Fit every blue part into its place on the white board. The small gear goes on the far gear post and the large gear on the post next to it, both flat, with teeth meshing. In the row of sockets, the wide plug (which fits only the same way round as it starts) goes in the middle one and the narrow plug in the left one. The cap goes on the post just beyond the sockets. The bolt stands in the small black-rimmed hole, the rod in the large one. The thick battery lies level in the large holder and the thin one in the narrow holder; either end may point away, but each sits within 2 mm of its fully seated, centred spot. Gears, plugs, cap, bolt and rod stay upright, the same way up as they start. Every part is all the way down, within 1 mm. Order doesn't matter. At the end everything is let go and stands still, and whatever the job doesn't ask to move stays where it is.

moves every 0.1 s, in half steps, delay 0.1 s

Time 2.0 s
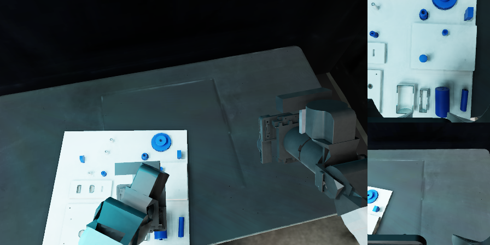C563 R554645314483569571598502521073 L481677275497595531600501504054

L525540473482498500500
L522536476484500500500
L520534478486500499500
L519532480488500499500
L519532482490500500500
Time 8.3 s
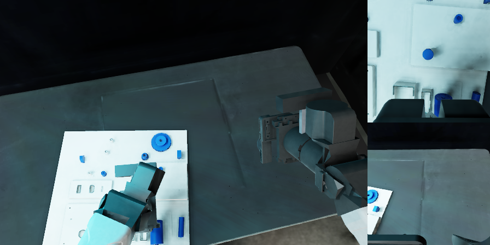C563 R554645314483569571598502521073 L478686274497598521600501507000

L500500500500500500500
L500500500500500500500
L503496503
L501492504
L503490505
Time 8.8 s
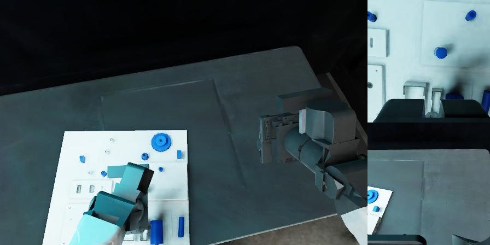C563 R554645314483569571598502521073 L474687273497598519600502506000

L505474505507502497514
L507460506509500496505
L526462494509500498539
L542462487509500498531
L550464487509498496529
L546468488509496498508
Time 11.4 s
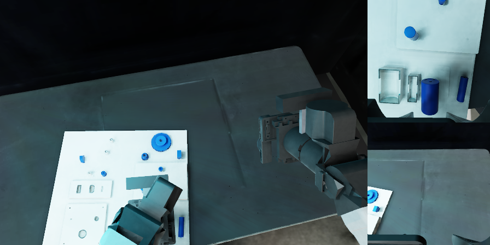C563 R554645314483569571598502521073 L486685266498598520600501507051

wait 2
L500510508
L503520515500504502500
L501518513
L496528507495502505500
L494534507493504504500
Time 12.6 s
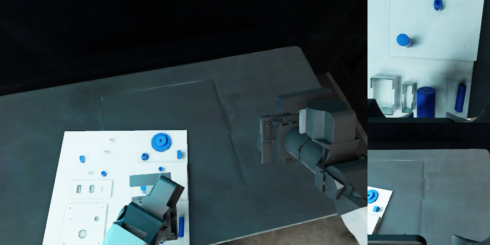C563 R554645314483569571598502521073 L487689270499597523600500507051

L490534498493504504500
L490528498493504504500
L492522498493502503500
L492518498493502503500
L492518498493502503500
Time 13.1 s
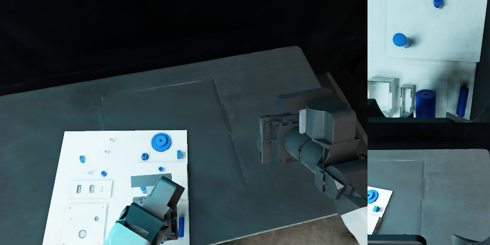C563 R554645314483569571598502521073 L487691270499597523600500506051

L492518498493502503500
L492518498493502503500
L492514498495502503500
L494508501
hold
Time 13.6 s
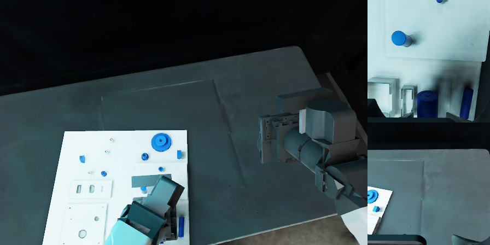C563 R554645314483569571598502521073 L486693269498598520600501505051

hold
hold
hold
hold
L502500500500500500460
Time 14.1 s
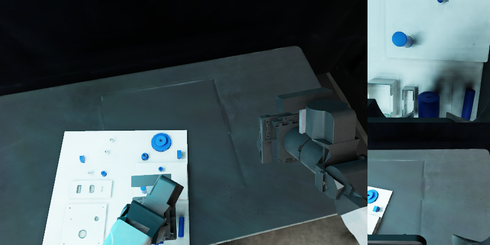C563 R554645314483569571598502521073 L486694269497598520600502505051

L502500500500500500460
L502500500500500500465
L502498500500500500471
L502498500500500500471
L502498500500500500471
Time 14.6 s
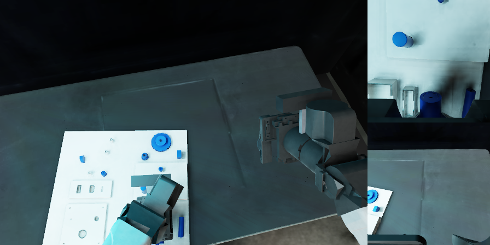C563 R554645314483569571598502521073 L486694270497598520600502505030

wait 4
L503482503503500497490
L505466505505500495490
L481434510507502496490
L461404518509504496490
L446412530516504493490
L446440537518508492490
L449470523512510495490
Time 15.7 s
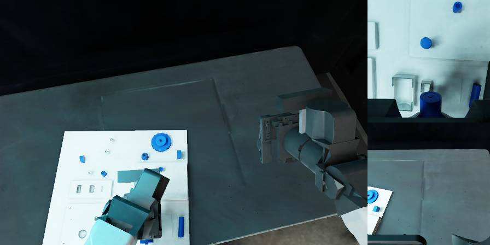C563 R554645314483569571598502521073 L478685270496598520600503506030

L458482513509512496490
L467484509509512496490
L477486501507510497490
L482494498505508497490
L486498499505506497490
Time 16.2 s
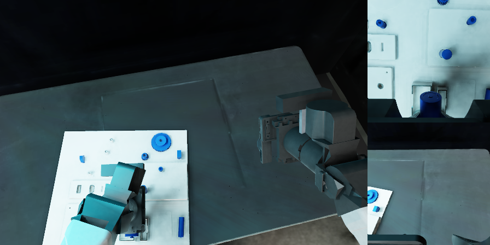C563 R554645314483569571598502521073 L470684273497597522600502503030

L486500499505504497490
L486500499507504497490
L486500499505504497490
L484500498505502497490
L490496500505502497490
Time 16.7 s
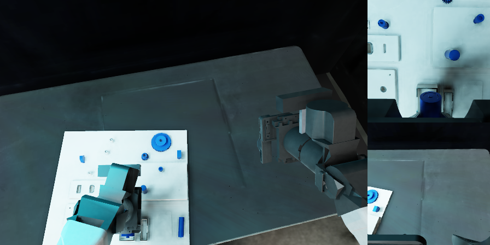C563 R554645314483569571598502521073 L468686274497597522600502502030

L495494497505502497490
L499492496505504497490
L499492496505502497490
L499492498505502497490
L500490498505502497490
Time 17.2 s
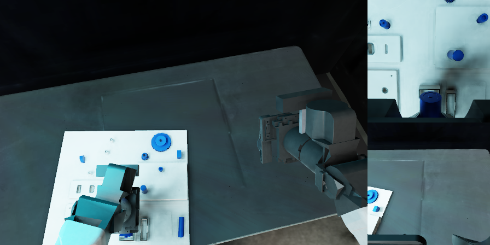C563 R554645314483569571598502521073 L467687274498597522600502501030

L500490500
L500492500
hold
hold
hold
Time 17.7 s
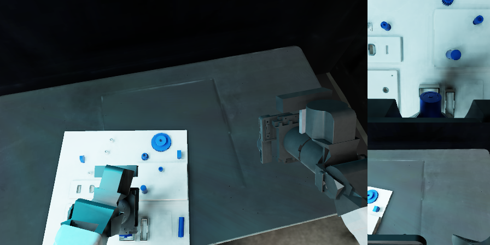C563 R554645314483569571598502521073 L467685274499597524600501500030

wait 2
L498504500
L499506498
L499506498498500500490
L499506498496500501490
L498506500
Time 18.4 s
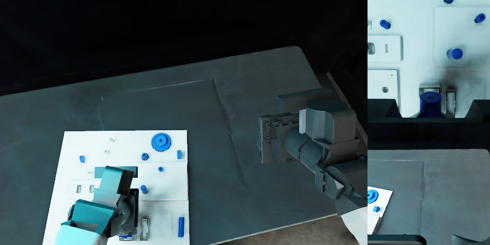C563 R554645314483569571598502521073 L466686273499597524600501500030

L499508498
L499510498494500501490
L499512498494500501490
L499514498493500503490
L501516496491500502490
L499522496489500502490
L499524494489500504490
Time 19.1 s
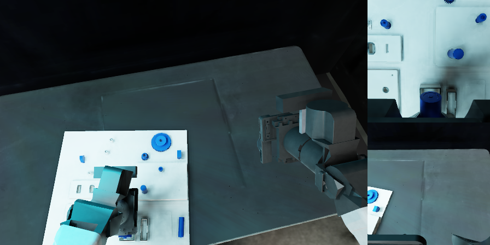C563 R554645314483569571598502521073 L466686273499597523600501501030

L500526498491500504490
L501526502491500504490
L501528504493500503490
L503526505493500503490
L501524502493500504490
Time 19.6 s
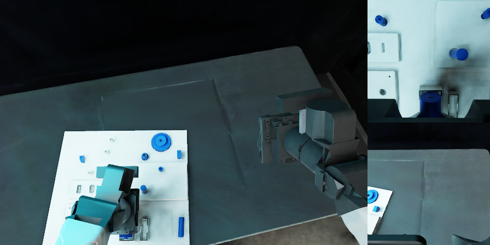C563 R554645314483569571598502521073 L466689273499598521600501501030

L501526502493500504490
L501522502493500504490
L501516502495500503490
L501514502
L501512502
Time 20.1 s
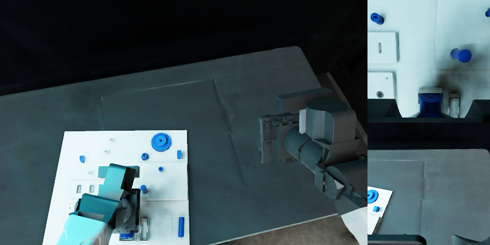C563 R554645314483569571598502521073 L466691273498598519600502500030

L501512502
L502512500
L501510502
L501504502
hold
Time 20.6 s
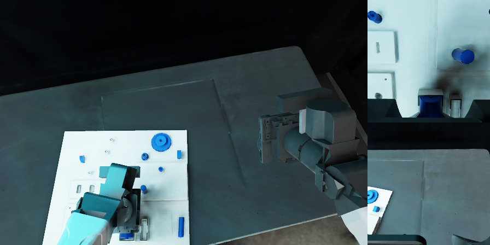C563 R554645314483569571598502521073 L466693273498598517600502500030

hold
L501498502
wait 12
L500498502500500500514
L500498502500500500514
L500498502500500500513
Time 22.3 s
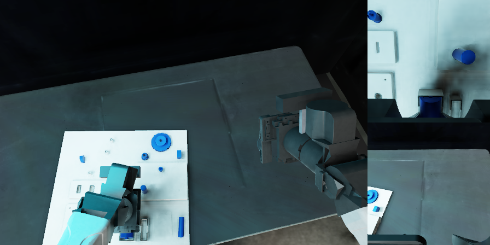C563 R554645314483569571598502521073 L466693274497598517600503501036

hold
L499502496
L499502496
L499502496
L499502496
L499502496
L499502496
L499502496
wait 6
L500488502504500499500
L501476504511500498500
L510452509515500497500
L519428508520502494500
